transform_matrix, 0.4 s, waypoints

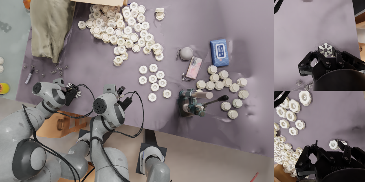R 419 75 128, 14 -3 -99, -86 49 -14, 84. L 350 430 22, -8 -14 -99, -94 35 2, 55. Camera 469 -99 1025, 0 6 -100, 19 -98 -6
right matrix: -0.489 -0.861 0.142 0.419 -0.871 0.491 -0.027 0.075 -0.046 -0.137 -0.990 0.128; gripper: 0.084
left matrix: -0.341 -0.937 -0.079 0.350 -0.926 0.349 -0.143 0.430 0.162 0.024 -0.987 0.022; gripper: 0.055

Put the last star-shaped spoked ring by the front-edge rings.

right matrix: -0.018 -0.981 0.195 0.371 -0.999 0.012 -0.032 0.150 0.029 -0.195 -0.980 0.112
left matrix: -0.341 -0.937 -0.075 0.351 -0.926 0.349 -0.142 0.432 0.160 0.021 -0.987 0.014; gripper: 0.076
